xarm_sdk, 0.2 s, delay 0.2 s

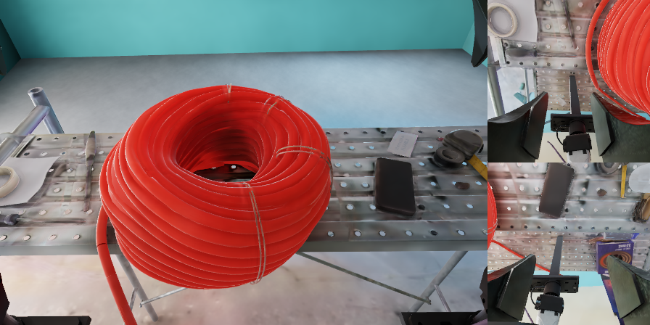R 292 -390 339, 42 -1 -91, 2 -100 2, 87. L 285 377 343, 45 0 -89, 4 -100 2, 52. Camera -146 -11 528, 74 2 -67, 0 -100 -2
right.set_servo_cartesian([291.7, -390.4, 339.3, 178.9, -25.0, 1.5])
right.set_gripper_position(850)
left.set_servo_cartesian([285.0, 377.2, 342.8, 178.7, -27.0, 2.7])
left.set_gripper_position(508)

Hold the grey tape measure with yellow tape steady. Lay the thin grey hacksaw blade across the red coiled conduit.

right.set_servo_cartesian([337.4, -413.4, 298.9, 178.2, -24.8, 6.6])
left.set_servo_cartesian([324.4, 381.6, 300.4, 179.2, -29.5, 5.6])
left.set_gripper_position(511)
